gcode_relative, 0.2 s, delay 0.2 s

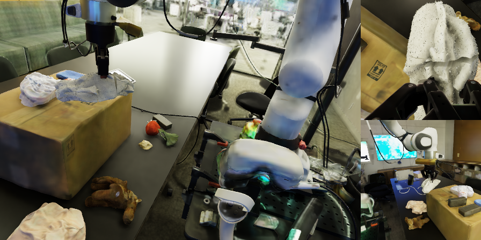R 547 108 408, -4 1 -100, -60 80 3, 32. Camera 177 666 688, 17 -84 -51, -94 -29 16

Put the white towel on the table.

G91 G1 X-13.5 Y-12.1 Z-3.3 A0.0 B0.2 C-1.3 S0.1
